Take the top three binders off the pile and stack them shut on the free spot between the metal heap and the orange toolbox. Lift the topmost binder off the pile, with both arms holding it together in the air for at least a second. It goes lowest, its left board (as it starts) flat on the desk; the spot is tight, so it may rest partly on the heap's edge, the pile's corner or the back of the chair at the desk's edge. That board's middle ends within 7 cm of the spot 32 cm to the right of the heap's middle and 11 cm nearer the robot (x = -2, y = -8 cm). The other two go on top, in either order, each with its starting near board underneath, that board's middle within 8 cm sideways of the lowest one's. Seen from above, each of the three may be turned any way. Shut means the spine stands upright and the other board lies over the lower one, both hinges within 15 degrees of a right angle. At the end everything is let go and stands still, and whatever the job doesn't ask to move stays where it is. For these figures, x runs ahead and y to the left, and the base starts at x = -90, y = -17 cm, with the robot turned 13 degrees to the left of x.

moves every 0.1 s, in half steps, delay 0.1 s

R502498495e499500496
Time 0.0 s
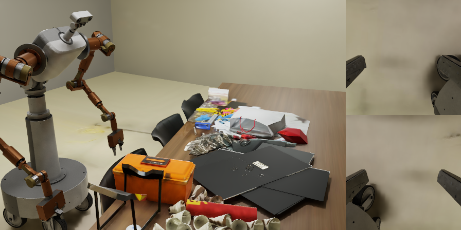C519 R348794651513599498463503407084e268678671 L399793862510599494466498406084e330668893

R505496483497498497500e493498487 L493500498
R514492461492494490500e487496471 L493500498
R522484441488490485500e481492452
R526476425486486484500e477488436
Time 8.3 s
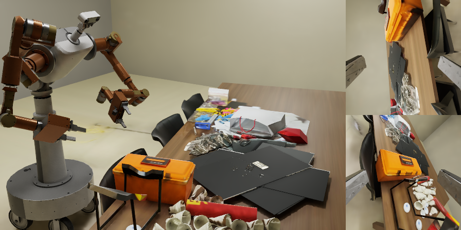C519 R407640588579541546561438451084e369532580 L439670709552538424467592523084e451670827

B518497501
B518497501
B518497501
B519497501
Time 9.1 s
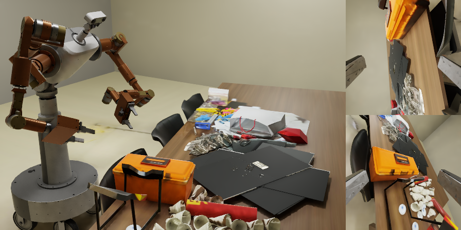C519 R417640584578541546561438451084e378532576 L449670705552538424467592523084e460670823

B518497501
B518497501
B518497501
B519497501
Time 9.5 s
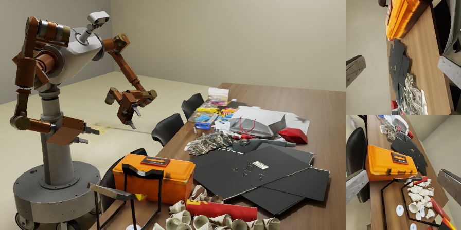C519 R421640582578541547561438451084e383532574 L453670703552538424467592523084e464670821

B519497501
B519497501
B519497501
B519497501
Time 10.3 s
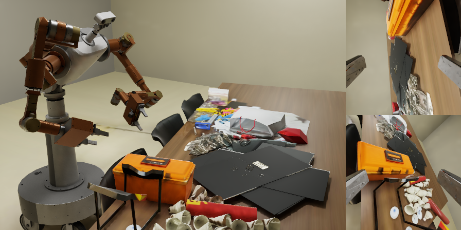C519 R431640578578541547562438451084e393532570 L462670699553538424467592523084e473670817

B519497501
B519497501
B519497501
B518497501
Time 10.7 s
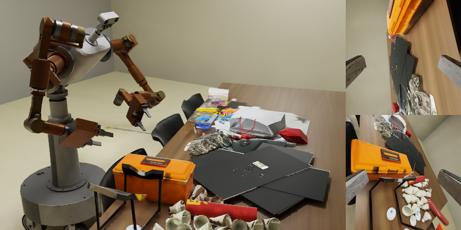C519 R436640576578541547562438451084e397532568 L467670697553538424467592523084e478670815

B518497501
B518497501
B518497501
B519497501
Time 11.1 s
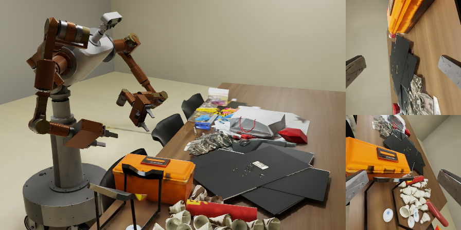C519 R440640575578541547562438452084e402532566 L471670695553538424467592523084e482670814

B519497501
B519497501
B519497501
B518497501
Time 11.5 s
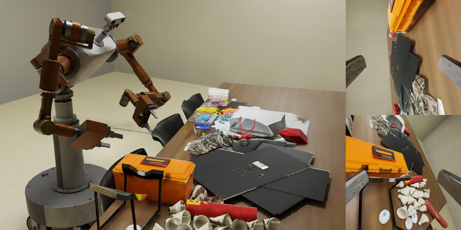C519 R445640573578541547562438452084e407532564 L476670693553538424467592523084e486670812

B518497501
B518497501
B519497501
B519497501
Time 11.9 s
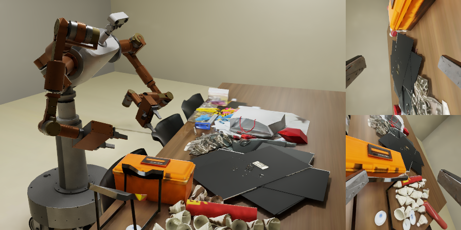C519 R450640571578541547562438452084e412532562 L481670691553538424467592523084e491670810

B519497501
B519497501
B518497501
B518497501
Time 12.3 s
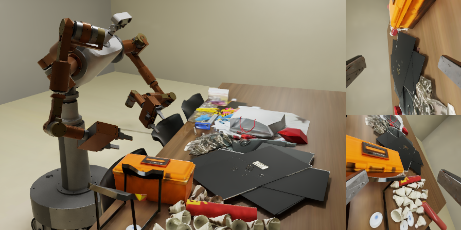C519 R455640569578541547562438452084e417532560 L485670689553538424467592522084e495670808

B518497501
B519497501
B519497501
B519497501
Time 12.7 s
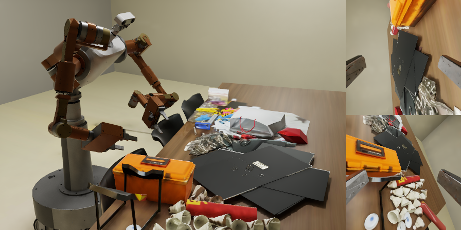C519 R459640567578541547562438452084e421532558 L490670687553538424467592522084e500670806

B519497501
B518497501
B518497501
B518497501
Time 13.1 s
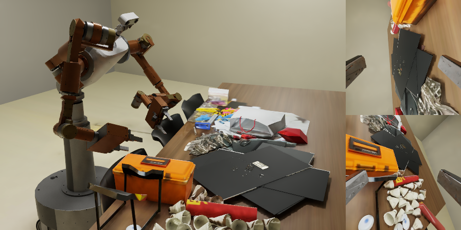C519 R464640565578541548562438452084e426532556 L495670686553538424467592522084e504670804

B519497501
B519497501
B519497501
B519497501
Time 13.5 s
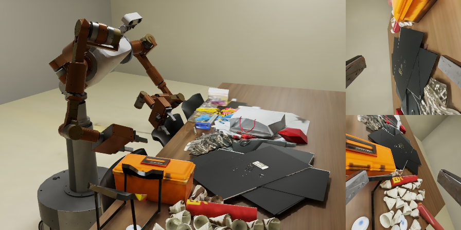C519 R469640563578541548562438452084e431532554 L499670684554538425467592522084e508670802

B518497501
B518497501
B518497501
B519497501
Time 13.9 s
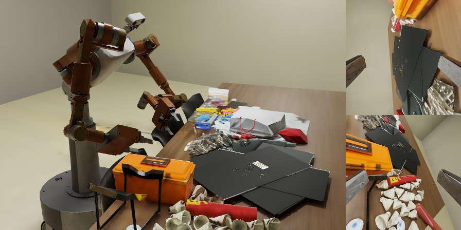C519 R474640561578541548562438452084e436532552 L504670682554538425467592522084e513670800

B519497501
B519497501
B519497502
B519497501
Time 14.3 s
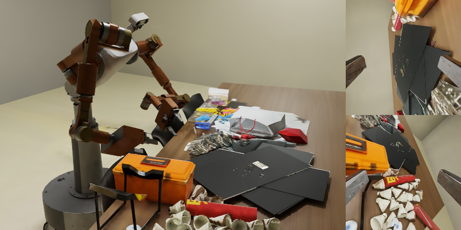C519 R479640559578541548562438452084e441532550 L508670680554538425467592522084e517670799

B518497501
B518497501
B518497501
B519497501
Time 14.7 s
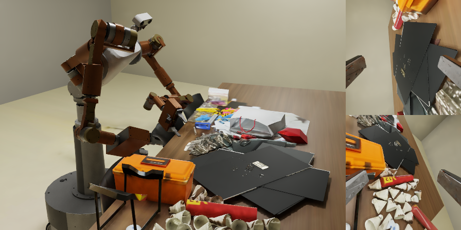C519 R483640557577541548562438452084e446532548 L513670678554538425467592522084e522670797

B519497501
B519497501
B519497501
B518497501
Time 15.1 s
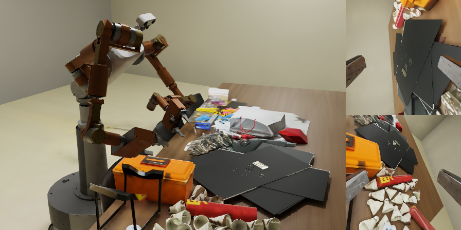C519 R488640555577541548562438453084e450532546 L518670676554538425467592522084e526670795

B518497501
B518497501
B519497501
B519497501
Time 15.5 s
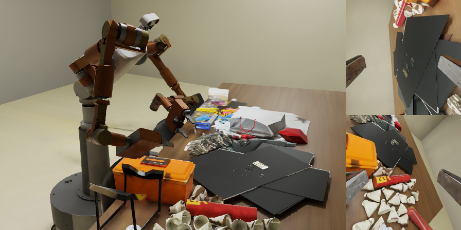C519 R493640554577541548563438453084e455532544 L522670675554538425467592522084e531670793

B514497501
B509498501
hold
hold
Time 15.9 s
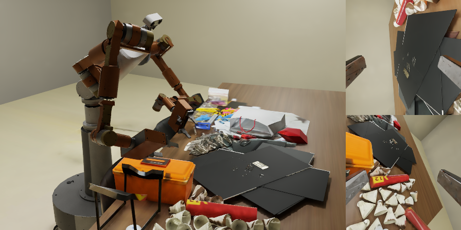C519 R497640552577541548563438453084e459532543 L526670673554538425467592522084e534670792

hold
hold
R509500508504496499500 L498508494
R518502515506494498500 L496518487501502497500
R521502519506494498500 L495520485
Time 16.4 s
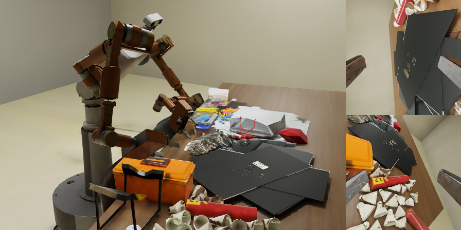C519 R498640553577540550563439452084e460533543 L526671672554538425467592522084e534670792

R521502519506492500500 L495520485501502497500
R521502519506492500500 L493520485
R519502519506494498500 L496520487502502499500
R518502517506494498500 L496518487504504499500
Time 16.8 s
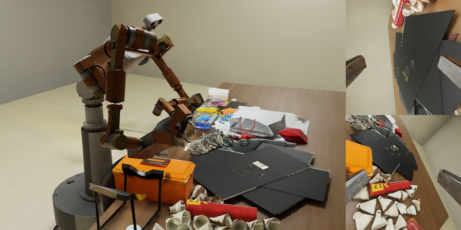C519 R502640557574537556565441452084e462535542 L525676669554537425469592524084e533670790

R518502517506494500500 L496518487
R518502517506494500500 L493520485501502497500e489506497
R521502519506494500500 L493520485
R521504519506494498500 L494520487501502497500
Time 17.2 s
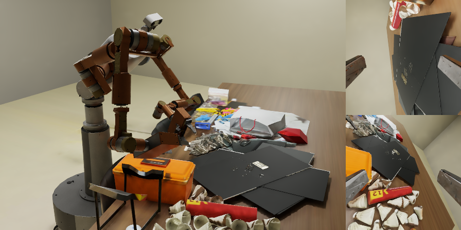C519 R506641561572534561567443453084e464537543 L524680666553538424471592526084e532671789

R519502519506494498500 L495520485501504497500
R519502519506494500500 L495520485
R518502517504494501500 L496520489502502499500
R518502515504494501500 L494518487504502499500
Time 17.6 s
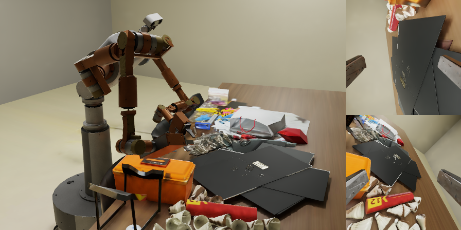C519 R511641565569530565569444453084e467540543 L523685663552538423473592527084e531671788

R520502517506494498500 L495520485503502497500
R521502519506492498500 L495520485
R519502519506492500500 L495520485502502499500
R521502519506494500500 L493520485502504499500
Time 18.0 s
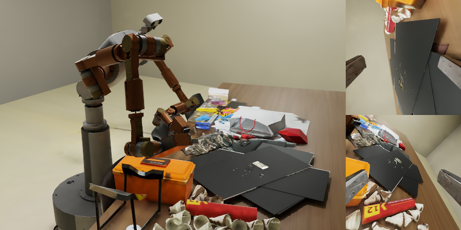C519 R515641569566527570571446455084e470542544 L521689660551539424474592530084e530671786

R518502517506494500500 L494518487
R516502516506494498500 L496516489501502497500
R511502509 L497510490
R509502510503498501500 L498510492
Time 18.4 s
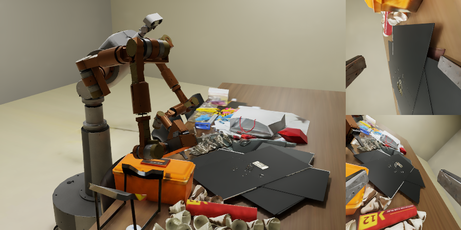C519 R519642572563524574572447455084e474545544 L520693657550540423476592531084e529671785

R512502511504496501500 L497510490502502499500
R512502511 L495512491
R510502512502496499500 L498510492
R509500510504496499500 L498510494499502498500
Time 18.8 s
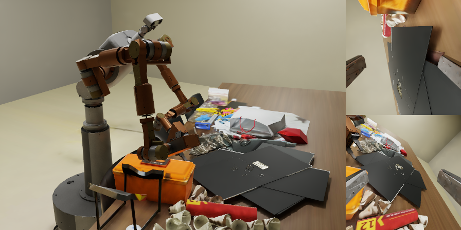C519 R521642574561522576573448456084e475546545 L520695656550540423476592532084e528671784

R509500508 L496508495
R509502508503498501500 L498508494
R508502506 L500508494502500499500
R506500506502498499500 L498506494
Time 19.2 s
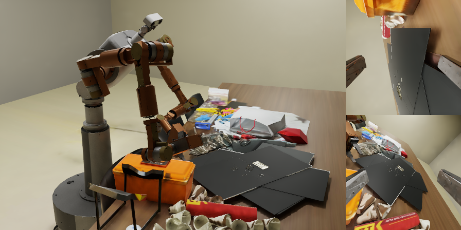C519 R523642576560520577574449456084e477548546 L519697654549539422478592532084e528671783

R506500504 L499504496
R506502504502498499500 L499506496
R504500505 L499506496502502499500
R504500505502498499500 L499504496
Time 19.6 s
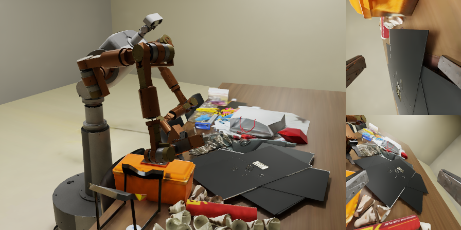C519 R524642577559519578574449456084e478549546 L519698653549540423478592533084e527671782

R503500503
R503500503 L499502498
R503500503502498499500 L499504498
R503502503 L499504498
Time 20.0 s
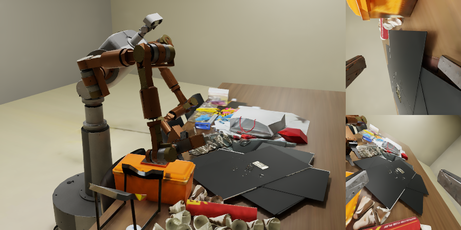C519 R525642578558518579575449457084e479550546 L519699653549540422478592534084e527671782

R503502503 L499504496
R503500503 L499504496
R505500503501498502500
R505500503 L499502498499502498500
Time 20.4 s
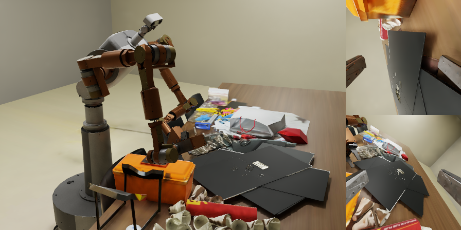C519 R526643578557518580575450457084e479550546 L519700652549540423478591534084e527671781

R503500503502498499500 L499504496
R503500503 L499504498
R503500503
hold
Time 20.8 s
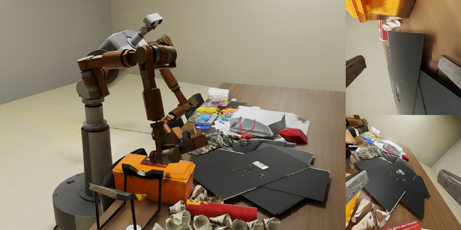C519 R527643579556517581576450458084e480551547 L518701652548540422479592534084e527671781

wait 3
L501508491497500499500
L501516483494500496500
L502520480494500494500
L500520481492500496500
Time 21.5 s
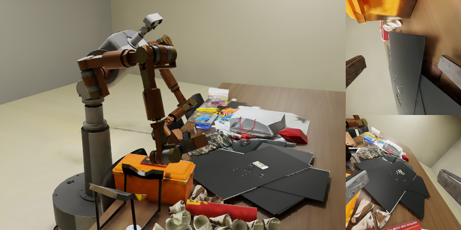C519 R527643579556517581576450458084e480551547 L519703649549536421481593531084e526671780

L500512487
L506504486
L512502479
L514502477
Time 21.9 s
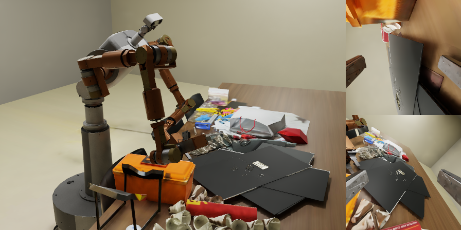C519 R527643579556517581576450458084e480551547 L519706646549534420483594529084e524671778

L510500484
L510500484
L514502479
L515502476
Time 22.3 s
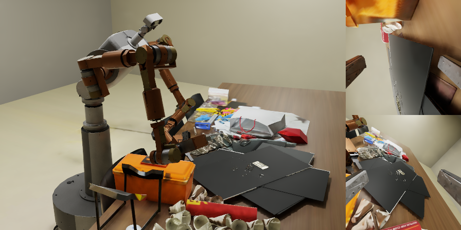C519 R527643579556517581576450458084e480551547 L521706642549534420483594529084e524670775

L510500484
L503486497494500502500
L503476503489500504500
L503472503486500502500
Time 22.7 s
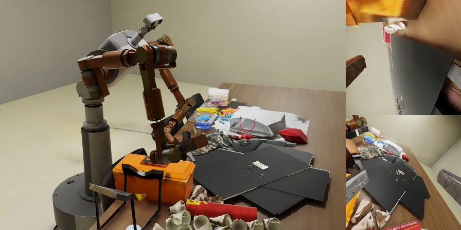C519 R527643579556517581576450458084e480551547 L523704639549532419481595526084e524669774

L504472505486498502500
L504474505487498504500
L503484503492500502500
L504482505490500503491
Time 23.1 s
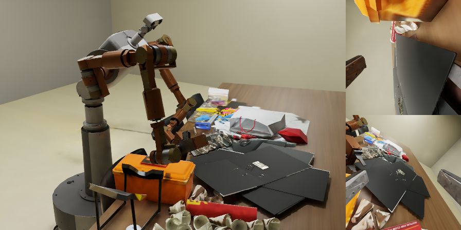C519 R527643579556517581576450458084e480551547 L524699640549525416479596517084e525670777

L506474506483498505491
L507474508483498505500
L505476509484498503500
L505476509482496504489
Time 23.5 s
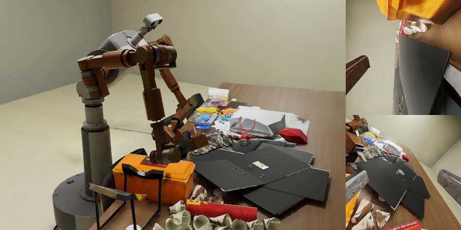C519 R527643579556517581576450458084e480551547 L525693641549517414475597505075e526670779

L507476508481496506489
L507476510481498506500
L507478510485498505500
L509480510490498507489
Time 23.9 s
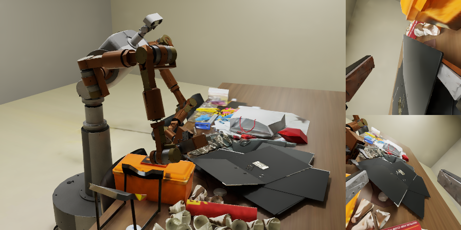C519 R527643579556517581576450458084e480551547 L526688643550507414471595491064e526672782

L511476509488498510489
L513476508489498512500
L513478508489498512500
L511480507490498509500
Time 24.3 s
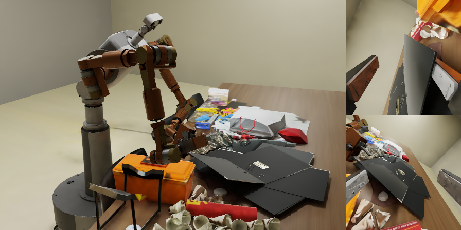C519 R527643579556517581576450458084e480551547 L528684645551504414463591483053e527672784

L511480509492498509489
L513478508491498511489
L513478508489498512500
L514478510488498510500
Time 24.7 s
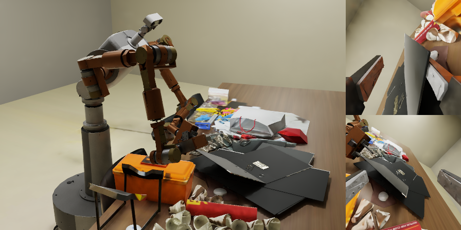C519 R527643579556517581576450458084e480551547 L531679647552502414457587476042e528672786

L511482509490500509500
L513482508493500511491
L516480510493500511491
L516480512491500511500
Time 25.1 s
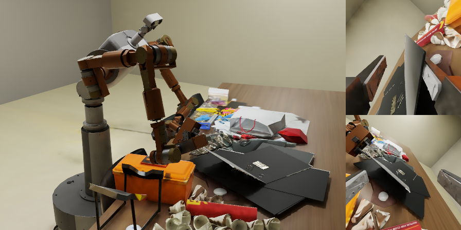C519 R527643579556517581576450458084e480551547 L534675649552500415450581470034e529672789

L518482511492498513500
L518484509493498511500
L516484510493500511491
L516482512492500513491
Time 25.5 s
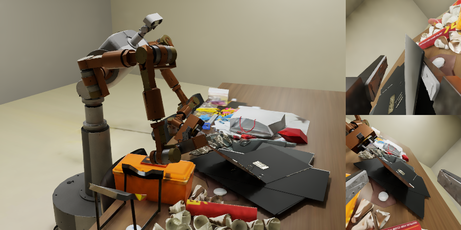C519 R527643579556517581576450458084e480551547 L537670651552499415443574465030e531672791

L518482511492500513500
L518482511492500513500
L518484511493500511500
L518486511493500511495
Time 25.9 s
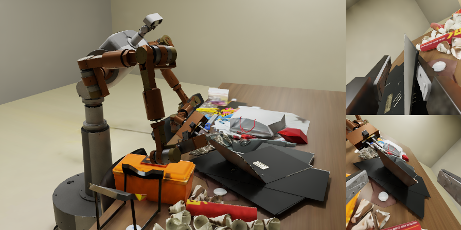C519 R527643579556517581576450458084e480551547 L541667653552499415436566460025e532672794

L521484512492500513495
L521484512494500513500
L521486512494500513500
L521486512492500513500
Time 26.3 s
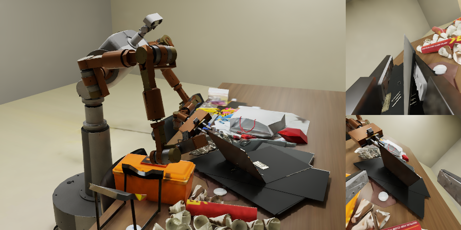C519 R527643579556517581576450458084e480551547 L545663656552499415430557457020e534672798

L513492508496500506500
L513494508496500506500
L521490512493500511500
L523490514493498511500
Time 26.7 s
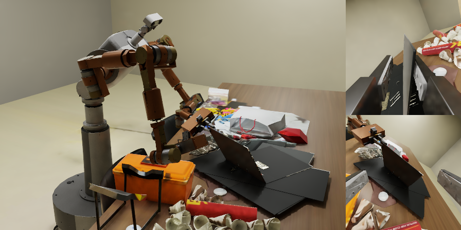C519 R527643579556517581576450458084e480551547 L548661658552499414426550455020e535672800

L521490514495498510500
L521490514494500513500
L518490511495500510500
L518490511494500508500
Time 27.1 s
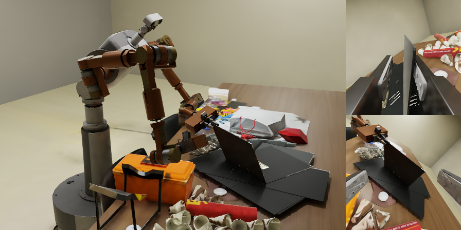C519 R527643579556517581576450458084e480551547 L553659661552499415422541452020e536672804

L521490512493500511500
L523490514493500511500
L521490514493500511500
L524490515495500510500
